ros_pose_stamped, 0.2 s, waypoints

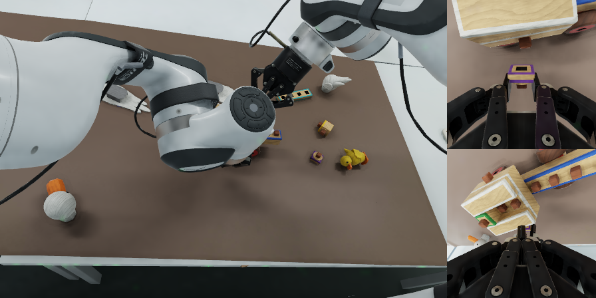R 463 -158 178, -32 48 -82, -50 -82 -28, 0. L 364 -83 82, 28 1 -96, -14 -99 -5, 31. Camera 8 11 714, 52 -15 -84, -2 -99 16
right_pose: {position: {x: 0.4631, y: -0.1581, z: 0.1777}, orientation: {x: -0.928, y: 0.221, z: 0.220, w: 0.204}}
right_gripper: {position: 0.0000}
left_pose: {position: {x: 0.3643, y: -0.0831, z: 0.0820}, orientation: {x: -0.987, y: 0.074, z: -0.141, w: 0.014}}
left_gripper: {position: 0.0310}

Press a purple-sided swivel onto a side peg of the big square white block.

right_pose: {position: {x: 0.4688, y: -0.1320, z: 0.1677}, orientation: {x: -0.817, y: 0.386, z: 0.372, w: 0.213}}
left_pose: {position: {x: 0.3785, y: -0.0886, z: 0.0893}, orientation: {x: -0.991, y: 0.088, z: -0.105, w: 0.004}}
left_gripper: {position: 0.0000}
